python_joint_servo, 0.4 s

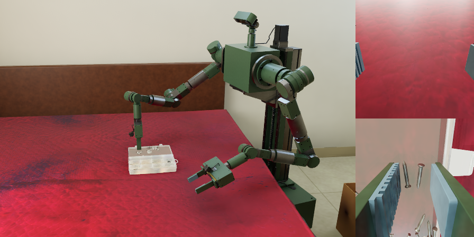R joints 144 -82 -119 -61 33 105 34, 555 -218 20, 2 8 -100, -20 -98 -8, 25. L joints -63 -90 102 -130 20 37 -16, 464 391 91, 93 -1 -38, -1 -100 1, 86. Camera 983 1618 874, -32 -88 -34, -94 34 0
right.servo_j([2.517, -1.429, -2.075, -1.067, 0.580, 1.840, 0.601])
right.gripper.move(0.025)
left.servo_j([-1.103, -1.566, 1.788, -2.268, 0.347, 0.642, -0.273])
left.gripper.move(0.086)

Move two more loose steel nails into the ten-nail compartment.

right.servo_j([2.513, -1.430, -2.077, -1.058, 0.577, 1.829, 0.589])
right.gripper.move(0.000)
left.servo_j([-1.108, -1.559, 1.786, -2.272, 0.342, 0.649, -0.274])
